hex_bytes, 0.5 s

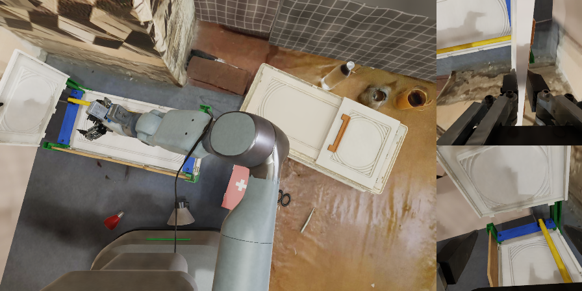R -460 790 168, -90 38 21, 30 20 93, 101. L -670 701 189, 8 96 28, -93 -3 37, 11. Camera 1137, -2 100 9, 100 2 0

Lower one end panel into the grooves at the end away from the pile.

80A80285B7F08157CE01081696080A7F383F6BDFFF
